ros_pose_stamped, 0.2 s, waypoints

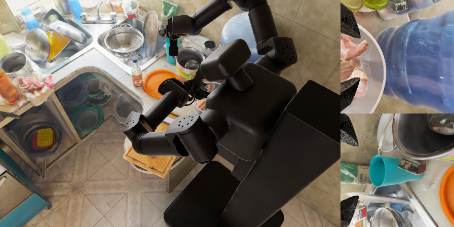R 612 -337 217, 47 -50 -73, 73 68 0, 90. L 257 -257 99, -9 -81 -58, -99 11 -1, 74. Camera -212 580 1222, 39 -42 -82, -74 -68 0
right_pose: {position: {x: 0.6115, y: -0.3366, z: 0.2170}, orientation: {x: 0.370, y: 0.853, z: -0.145, w: 0.338}}
right_gripper: {position: 0.0903}
left_pose: {position: {x: 0.2573, y: -0.2575, z: 0.0992}, orientation: {x: 0.592, y: -0.665, z: 0.306, w: 0.338}}
left_gripper: {position: 0.0744}

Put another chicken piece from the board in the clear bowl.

left_pose: {position: {x: 0.2611, y: -0.2309, z: 0.1293}, orientation: {x: 0.607, y: -0.655, z: 0.304, w: 0.331}}
left_gripper: {position: 0.0758}
